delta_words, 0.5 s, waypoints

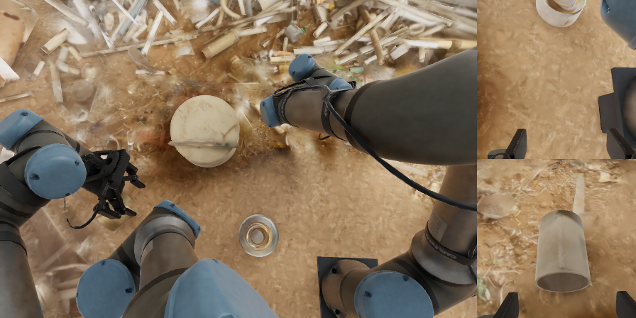R 353 801 420, 64 74 -20, -29 0 -96, 87. L -283 665 131, 37 90 -24, -8 -23 -97, 75. Camera 906, -2 94 34, 100 2 0

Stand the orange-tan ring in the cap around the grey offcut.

R right 1 down 4 tipaway 0 open 1 L left 100 down 33 near 29 tipnear 1 ccw 29 tipright 22 close 1
